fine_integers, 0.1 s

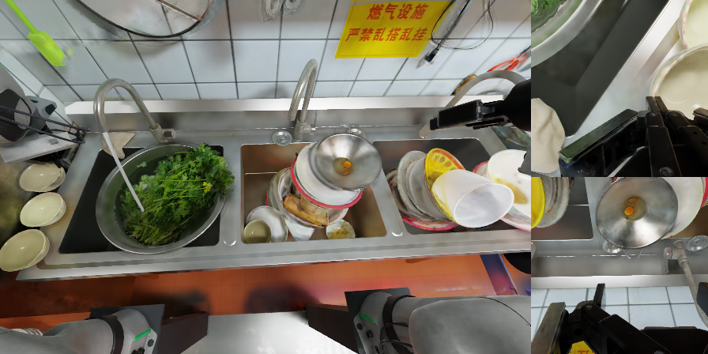R 353 -404 634, 51 2 -86, -1 100 1, 88. L 487 623 348, -5 23 -97, -59 78 22, 3. Camera 74 -3 937, 50 -6 -87, -6 -100 3
35285,-40409,63371,-82,26015,209,8800,48684,62302,34834,-9661,29450,3717,306

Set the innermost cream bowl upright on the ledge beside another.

35285,-40408,63373,-81,26013,210,8800,50818,62395,32524,-9310,29660,3418,0
